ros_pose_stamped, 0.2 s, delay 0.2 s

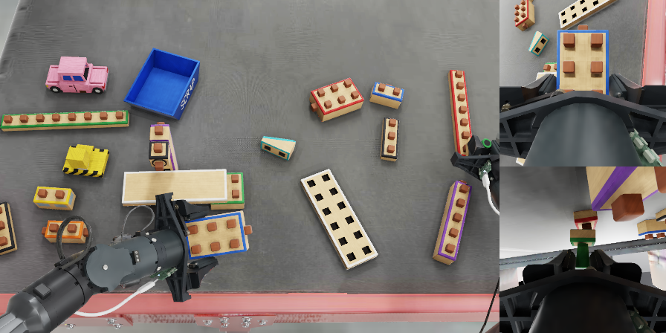R 435 -500 67, 90 -12 -42, 19 97 13, 17. L 253 37 100, 43 -61 -67, -89 -15 -43, 63. Camera -6 -4 840, 46 -5 -88, -4 -100 3
right_pose: {position: {x: 0.4349, y: -0.4999, z: 0.0674}, orientation: {x: 0.116, y: 0.833, z: 0.001, w: 0.540}}
right_gripper: {position: 0.0175}
left_pose: {position: {x: 0.2527, y: 0.0369, z: 0.1001}, orientation: {x: 0.644, y: -0.647, z: 0.402, w: 0.071}}
left_gripper: {position: 0.0633}

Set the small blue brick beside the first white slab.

right_pose: {position: {x: 0.4412, y: -0.4977, z: 0.0785}, orientation: {x: 0.107, y: 0.823, z: 0.006, w: 0.558}}
right_gripper: {position: 0.0000}
left_pose: {position: {x: 0.2526, y: 0.0369, z: 0.1000}, orientation: {x: 0.644, y: -0.647, z: 0.402, w: 0.071}}
left_gripper: {position: 0.0224}
